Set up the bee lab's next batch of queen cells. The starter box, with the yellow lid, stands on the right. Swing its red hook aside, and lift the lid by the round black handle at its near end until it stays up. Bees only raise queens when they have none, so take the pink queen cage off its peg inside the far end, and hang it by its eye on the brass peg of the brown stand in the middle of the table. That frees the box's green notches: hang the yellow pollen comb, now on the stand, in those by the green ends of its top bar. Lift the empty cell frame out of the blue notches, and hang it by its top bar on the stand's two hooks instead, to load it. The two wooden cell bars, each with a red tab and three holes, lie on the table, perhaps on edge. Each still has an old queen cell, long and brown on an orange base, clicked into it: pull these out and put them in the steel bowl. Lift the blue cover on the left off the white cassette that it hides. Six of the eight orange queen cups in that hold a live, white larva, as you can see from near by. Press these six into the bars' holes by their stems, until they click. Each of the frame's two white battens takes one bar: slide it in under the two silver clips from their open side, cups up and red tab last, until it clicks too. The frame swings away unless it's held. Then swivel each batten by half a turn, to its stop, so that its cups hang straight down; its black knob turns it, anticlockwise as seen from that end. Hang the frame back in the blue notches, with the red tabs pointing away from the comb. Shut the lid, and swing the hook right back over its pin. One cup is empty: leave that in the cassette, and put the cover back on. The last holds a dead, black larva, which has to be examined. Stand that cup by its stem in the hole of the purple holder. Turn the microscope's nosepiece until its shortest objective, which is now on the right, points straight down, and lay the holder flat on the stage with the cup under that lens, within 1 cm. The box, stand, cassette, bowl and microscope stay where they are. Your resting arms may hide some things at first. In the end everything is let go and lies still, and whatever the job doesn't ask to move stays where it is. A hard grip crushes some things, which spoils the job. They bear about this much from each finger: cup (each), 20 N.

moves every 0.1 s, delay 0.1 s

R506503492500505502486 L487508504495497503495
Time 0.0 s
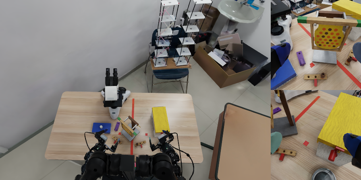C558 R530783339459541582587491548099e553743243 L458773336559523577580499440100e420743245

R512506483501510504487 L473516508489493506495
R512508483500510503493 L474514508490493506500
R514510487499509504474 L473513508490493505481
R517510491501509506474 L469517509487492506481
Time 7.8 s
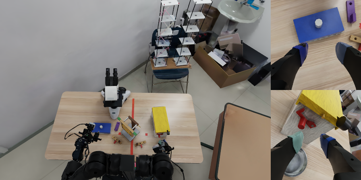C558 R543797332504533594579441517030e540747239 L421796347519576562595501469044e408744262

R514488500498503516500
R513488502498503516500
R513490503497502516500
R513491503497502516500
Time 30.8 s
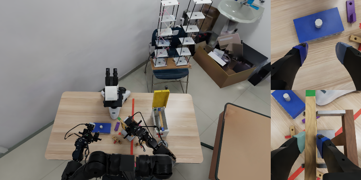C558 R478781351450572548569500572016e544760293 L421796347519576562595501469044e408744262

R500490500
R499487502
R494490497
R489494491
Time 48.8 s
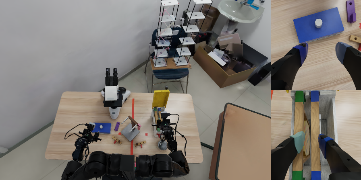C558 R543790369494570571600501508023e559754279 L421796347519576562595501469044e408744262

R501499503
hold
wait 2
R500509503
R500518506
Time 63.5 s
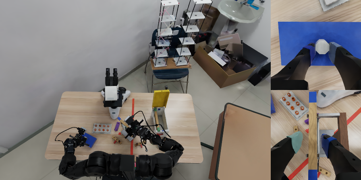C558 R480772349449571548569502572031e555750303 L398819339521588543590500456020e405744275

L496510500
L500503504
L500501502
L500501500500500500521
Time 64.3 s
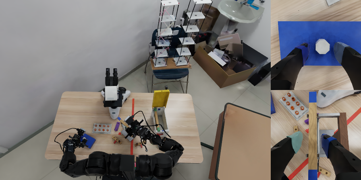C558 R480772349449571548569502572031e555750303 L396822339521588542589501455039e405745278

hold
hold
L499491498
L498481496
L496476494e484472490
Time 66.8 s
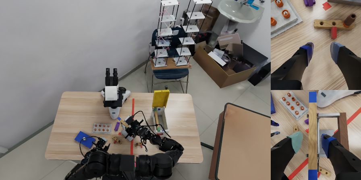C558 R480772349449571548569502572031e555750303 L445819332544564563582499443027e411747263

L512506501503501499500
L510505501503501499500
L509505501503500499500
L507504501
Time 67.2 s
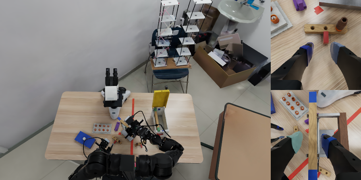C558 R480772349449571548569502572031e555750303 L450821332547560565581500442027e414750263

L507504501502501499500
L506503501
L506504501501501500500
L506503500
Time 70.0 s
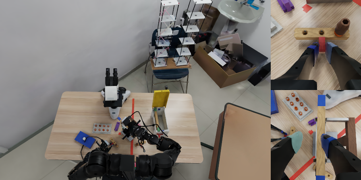C558 R474773347447572545566501575031e550751305 L449824329561557556568500426009e412751268

R470507487501493499500 L491507494500507500491
R473506486500493500500 L493507495500505501491
R476510486501493500500 L495507499
R473513484502492501500 L499507500
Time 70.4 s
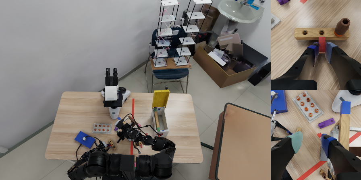C558 R464775343445572542560499580031e544753307 L446826327565557551561501421009e412751271

R473513482500491501500 L500507501
R477519481500492501500 L500503501
R479524481501492503500e489514481 L499500502
R484523481500493502500e491514480 L499500502
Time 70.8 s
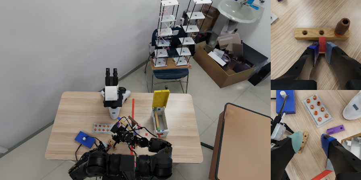C558 R455781338439570538550497586031e539756306 L446828327565557550561501421009e412752272

R490525482499494503500
R492528486502494505500
R496527485500495502500
R502529487500497502500e503508476
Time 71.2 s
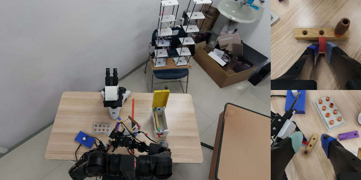C558 R450790332432566534543498590031e538760299 L446828327565557551561501421009e412752272

R501528488502497506500e504509472
R506538485499498506500
R508538488500498505500
R506524493
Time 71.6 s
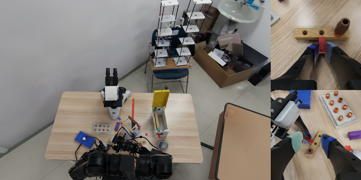C558 R451801328426558533539499592031e540762291 L446828327565557551561501421009e412752272

R505521491500499503500e499503484
R503519493501499506500e498504483
R506524491499500504500
R503515495
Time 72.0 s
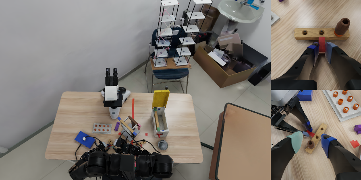C558 R453810326422554532538499593031e541763286 L446828327565557551561501421009e412752272

R501511495500500503500
R500509495500499504500
R501510495
R500508495500500502500e495502493
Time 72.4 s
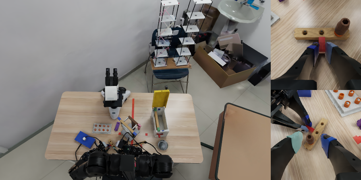C558 R455815325421551533538500592031e541763285 L446828327565557551561501421009e412752272

R498507495e494503492
R499507495499500503500
R500506497
R500505497
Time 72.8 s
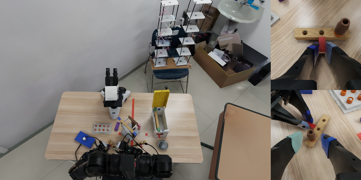C558 R456818324419549533538500592031e540764283 L446828327565557551561501421009e412752272

R498501497
R496499498
R496499497
R497499498
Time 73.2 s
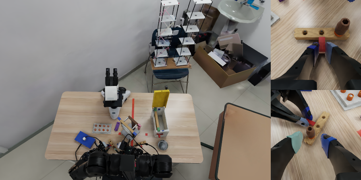C558 R456819324419549533538500592031e539764283 L446828327565557551561501421009e412752272

R497499498
R498499498
R498499499
hold
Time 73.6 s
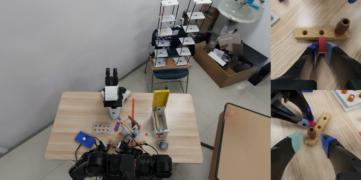C558 R456819323419549533538501593031e539764283 L446828327565557551561501421009e412752272

hold
hold
hold
R495507502
R490514504501500501500
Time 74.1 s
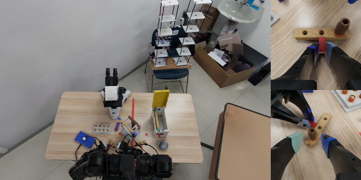C558 R455819323419548533538501593031e538764283 L446828327565557551561501421009e412752272

R491513504
R495511504
R498506502
R499502501
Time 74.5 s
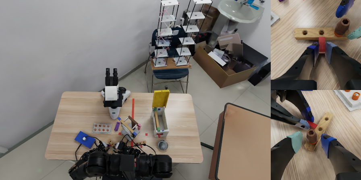C558 R452823325419548533538501592031e533765285 L446828327565557551561501421009e412752272

R500500500501499500469
R500500501501499500469
R500500501501500500483
R500500501500500500484
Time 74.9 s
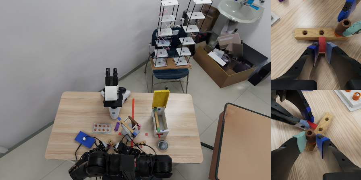C558 R452823325418547533538501593016e533765285 L446828327565557551561501421009e412752272

R500500500500500500484
R500500501500500500484
R501499500
R502497501500501499490
R502493501
R501489501
R500481500
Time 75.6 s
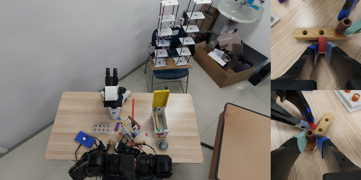C558 R451822325419548533537500593016e534765285 L446828327565557551561501421009e412752272

R502477500
R497470507499501496490
R491466513498502492490
R488462517498502492490
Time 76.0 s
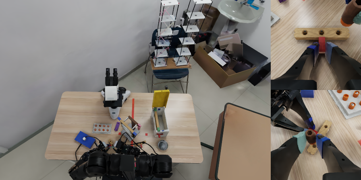C558 R451814325422554532538500593016e537764285 L446828327565557551561501421009e412752272

R488461518498502493490
R490462516499502492490e485500510
R492462515499502491490e483499513
R496460515498501491490
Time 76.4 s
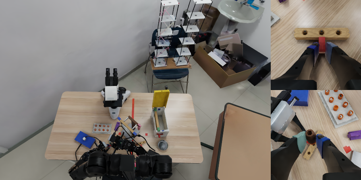C558 R448801331432566531540498592016e533764290 L446828327565557551561501421009e412752272

R498458517498501491490
R504455517499501490490
R507453515499501489490
R515453515500501489490
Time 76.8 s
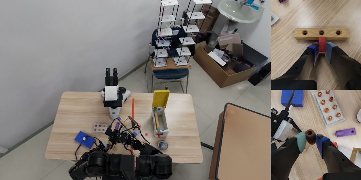C558 R449786336444578528540495592016e526761299 L446828327565557551561501421009e412752272

R519454513500501490490e497477540
R528460512500501491490e510476538
R535464512502500491490
R539475508500501493490
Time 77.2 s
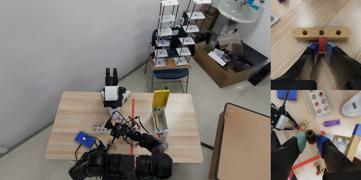C558 R458769339456586526539492592016e525753313 L446828327565557551561501421009e412752272

R537479507502501495490
R531486505502500495490e533470519
R531490502501500496490e532478508
R535492501
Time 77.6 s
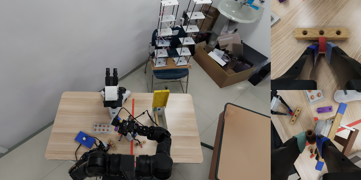C558 R471762341462589526538490592016e538742321 L446828327565557551561501421009e412752272

R532494501501501499490
R532497500
R535501497e541486486
R533502498e540482486
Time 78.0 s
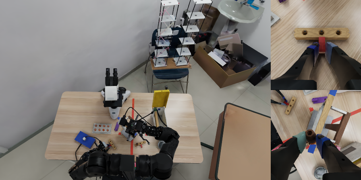C558 R483761340463589526538489592016e549739318 L446828327565557551561501421009e412752272

R533504499
R533508495501501500490
R531509495
R530511495500501502490e532485467
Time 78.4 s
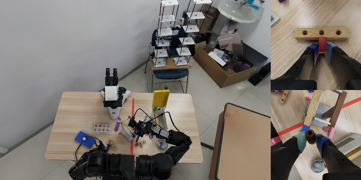C558 R496763339464589527539488591016e564734309 L446828327565557551561501421009e412752272

R531513495e533481461
R532514494499502500490
R528516492499501502490
R530518494500502503490
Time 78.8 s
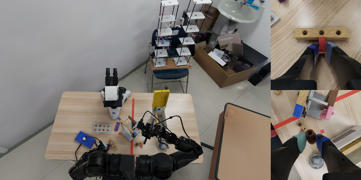C558 R507767338461587528540489591016e574728296 L446828327565557551561501421009e412752272

R530519494
R527520494499502501490
R528523493499502503490
R528523492497502501490
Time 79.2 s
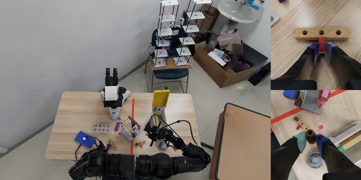C558 R517774336457585531542489590016e579720284 L446828327565557551561501421009e412752272

R526525492497503501490
R525526493499503503490
R525526492498502502490
R524527492497502502490
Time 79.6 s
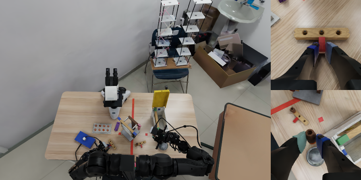C558 R526783334454583531545492589016e580715279 L446828327565557551561501421009e412752272

R523529493498503504490
R521526493498503503490
R520527493498503503490
R518529494499502504490
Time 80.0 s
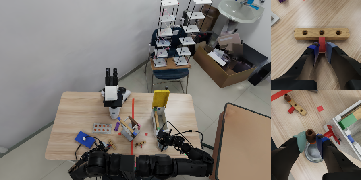C558 R535793332451581532548494587016e580715279 L446828327565557551561501421009e412752272

R513522493498502502490
R511519494498502502490
R510519497499502503490
R512520495498502502490
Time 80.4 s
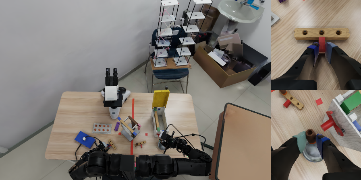C558 R540801331449579533551497586016e580718280 L446828327565557551561501421009e412752272

R509516496
R507514496499501502490
R505513496
R505511496498501501490
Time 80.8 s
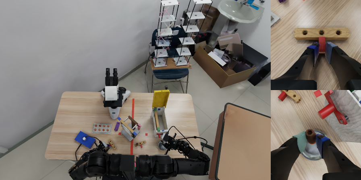C558 R543808330447578534552499585016e579722280 L446828327565557551561501421009e412752272

R504508497
R504507497499501501490
R503507497
R503508496499500502490
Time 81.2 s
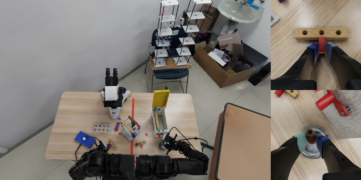C558 R545811330447578534553500585016e579725281 L446828327565557551561501421009e412752272

R502506497
R501504497
R500501498
R499501498
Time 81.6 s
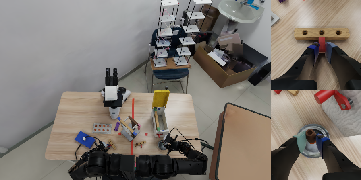C558 R546812330446577533553501585016e578726281 L446828327565557551561501421009e412752272

R499501498
R499500498
hold
hold
hold
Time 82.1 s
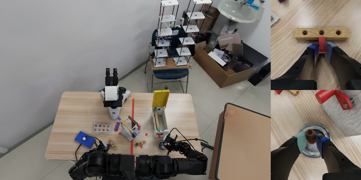C558 R545813329446577533553501585016e578727281 L446828327565557551561501421009e412752272

hold
R498514501
R496528503
R495529502
R499521502
R502511502501501499515
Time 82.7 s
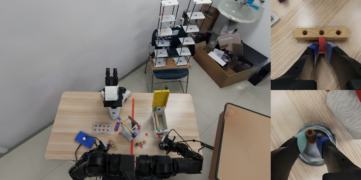C558 R544821329445577532553502585016e575733283 L446828327565557551561501421009e412752272

R501504502501501499515
R501500503501501500511
R500500502
R500500502
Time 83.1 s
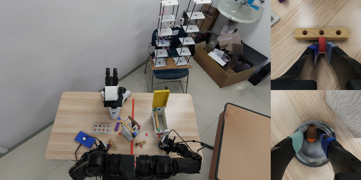C558 R544823329445577533553502585029e575735284 L446828327565557551561501421009e412752272

hold
R501492503
R502484503
R506474499
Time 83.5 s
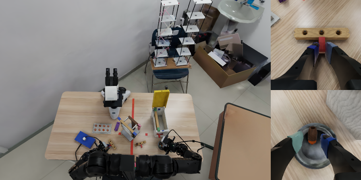C558 R543822329445576533553502585029e575734283 L446828327565557551561501421009e412752272

R508468498
R505479498 L500500500500500500518
R502493498 L500500500500500499518
L500500500500500500514
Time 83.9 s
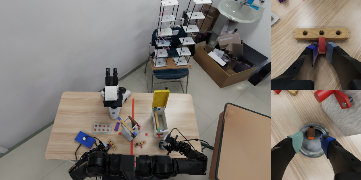C558 R546813329445577534554501584029e578726281 L446828327565557551561501421018e412752272

hold
hold
hold
hold
